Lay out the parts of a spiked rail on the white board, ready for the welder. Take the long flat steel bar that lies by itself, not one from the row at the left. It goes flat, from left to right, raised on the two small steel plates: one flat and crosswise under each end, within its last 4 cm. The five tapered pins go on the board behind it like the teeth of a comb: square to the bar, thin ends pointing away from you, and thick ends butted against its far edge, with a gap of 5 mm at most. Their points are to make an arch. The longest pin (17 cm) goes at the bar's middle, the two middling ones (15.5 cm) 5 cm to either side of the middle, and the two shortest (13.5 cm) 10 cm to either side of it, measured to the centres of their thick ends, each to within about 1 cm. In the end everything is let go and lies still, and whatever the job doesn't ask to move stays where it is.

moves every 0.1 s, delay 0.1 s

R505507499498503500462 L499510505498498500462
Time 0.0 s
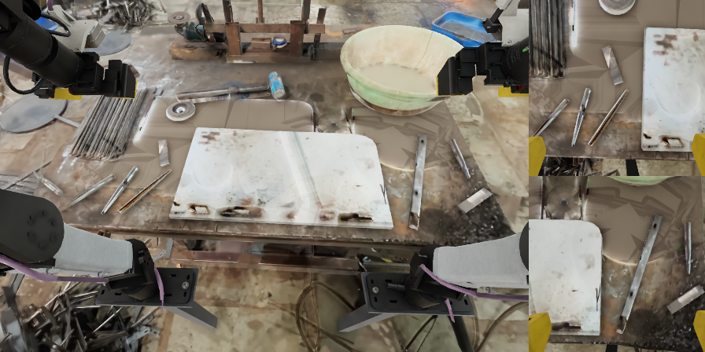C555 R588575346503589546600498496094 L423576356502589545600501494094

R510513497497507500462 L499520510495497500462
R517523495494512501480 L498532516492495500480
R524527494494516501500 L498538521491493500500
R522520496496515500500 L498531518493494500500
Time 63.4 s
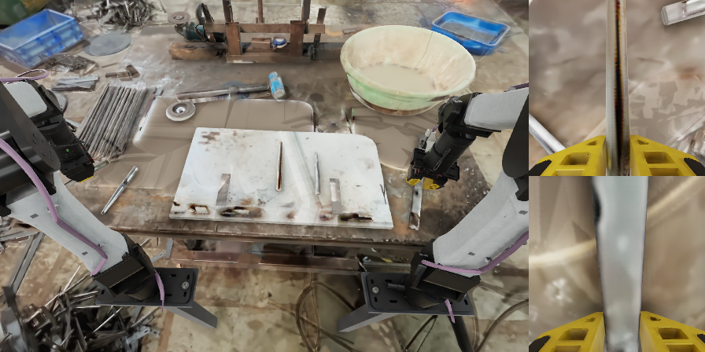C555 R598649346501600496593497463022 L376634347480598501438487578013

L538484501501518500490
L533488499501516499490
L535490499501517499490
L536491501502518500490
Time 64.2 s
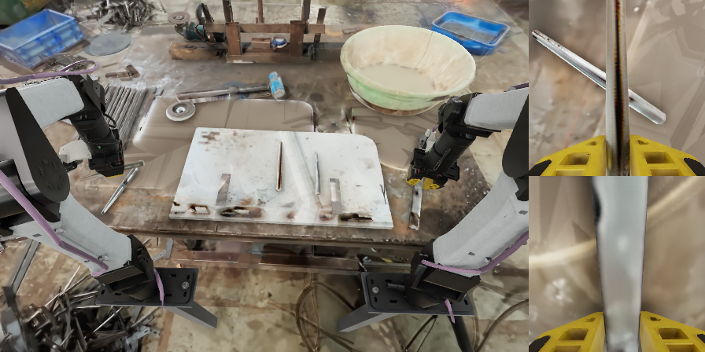C555 R598649346501600496593497463022 L399632349482598504473491596013

L533492504503516499490
L536492503503517499490
L528492501503513499490
L532492502503515499490
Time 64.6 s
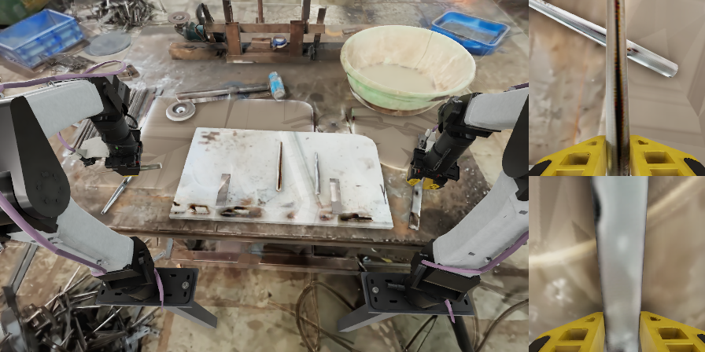C555 R598649346501600496593497463022 L411632351483598507492492599013

L534493503502516499490
L527493502502512499490
L532493502502515499490
L534494501502516499490
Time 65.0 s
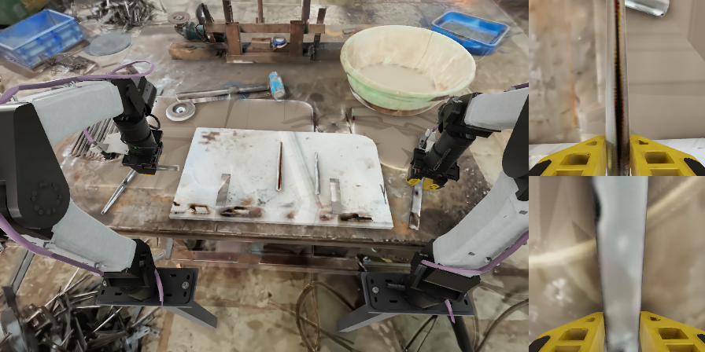C555 R598649346501600496593497463022 L422632352485598509510492599013

L526494501502512499490
L531494501502514499490
L533494502501516499490
L527494502501513499490
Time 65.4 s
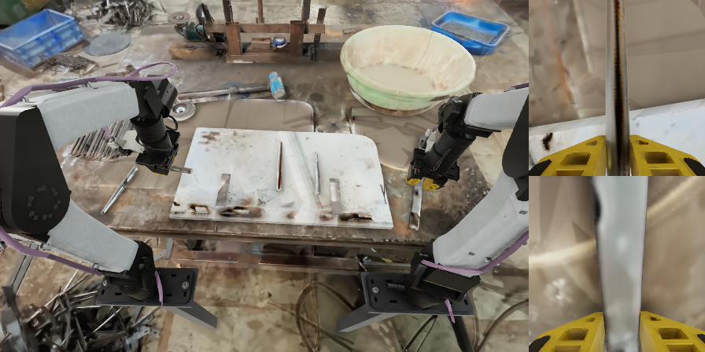C555 R598649346501600496593497463022 L432633353487598511526493596013

L532495504501515499490
L535495506501516499490
L531494507502514499490
L536492509502516499490
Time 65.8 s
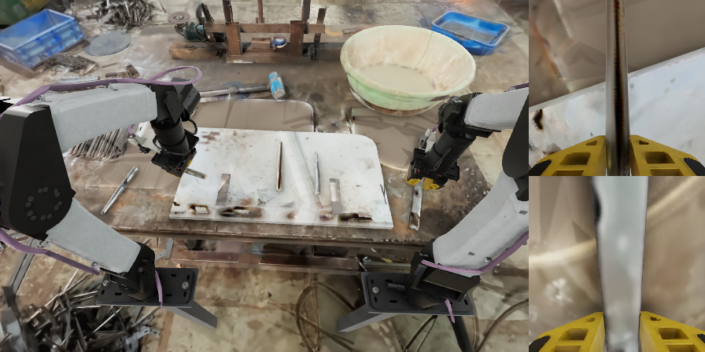C555 R598649346501600496593497463022 L443634352488599511543495590013

L538492510503517499490
L534492510503515499490
L537493509503516499490
L539492510502517499490
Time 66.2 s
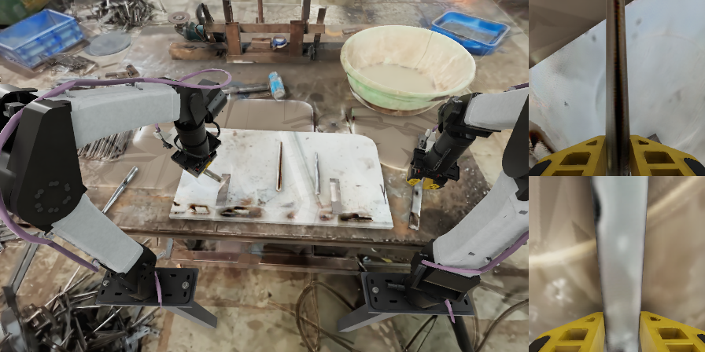C555 R598649346501600496593497463022 L455634353489599512560497580013

L534492511503515498490
L538492510503517498490
L539492508502518499490
L535492509502515498490
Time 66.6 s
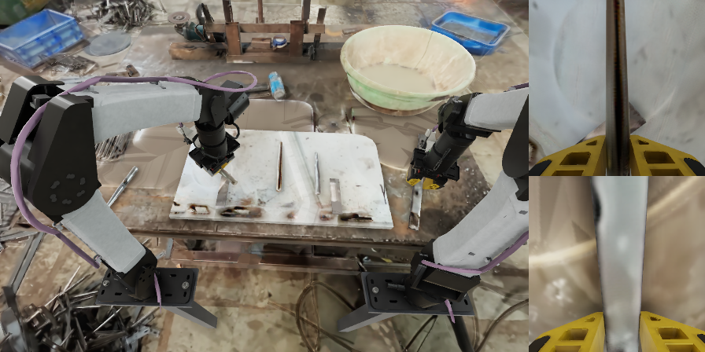C555 R598649346501600496593497463022 L466635354491599513573498568013

L539492508502517498490
L540493508502518499490
L536492508501516498490
L540493507501518498490
